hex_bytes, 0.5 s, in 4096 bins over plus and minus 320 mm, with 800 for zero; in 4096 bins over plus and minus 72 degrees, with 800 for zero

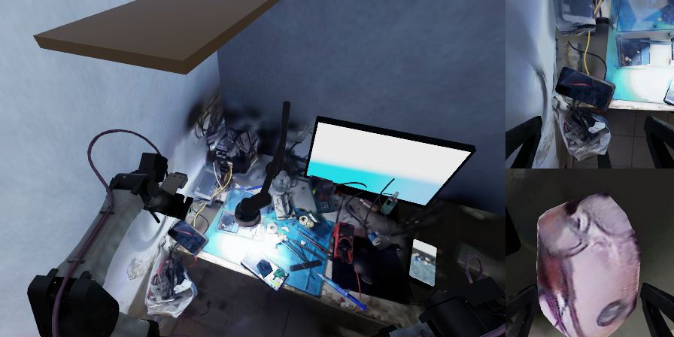R 594 858 192, 34 89 29, 61 2 -79, 89. L -246 639 443, 11 91 39, 96 0 -28, 90. Camera 879, -1 72 69, 100 1 0

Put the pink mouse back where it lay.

8037FF80280080080000B800800800800800800001
